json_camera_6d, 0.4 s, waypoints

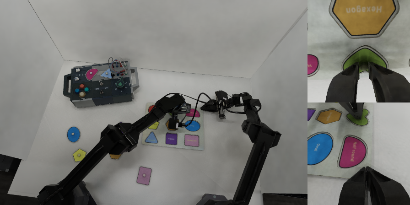R 266 32 1010, -86 22 45, 1 -89 45, 0. L 106 39 997, 2 22 98, -99 -15 5, 12. Camera 934, 1 -44 -90
{"right": {"position": [0.266, 0.032, 1.010], "rotation": [-0.505, -0.388, -0.771, 0.006, -0.895, 0.447], "gripper": 0.000}, "left": {"position": [0.106, 0.039, 0.997], "rotation": [-0.160, 0.963, -0.216, -0.987, -0.153, 0.051], "gripper": 0.012}}

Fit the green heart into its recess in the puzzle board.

{"right": {"position": [0.266, 0.037, 1.014], "rotation": [-0.515, -0.389, -0.764, 0.004, -0.892, 0.451], "gripper": 0.000}, "left": {"position": [0.105, 0.045, 1.002], "rotation": [-0.162, 0.961, -0.226, -0.987, -0.157, 0.042], "gripper": 0.032}}
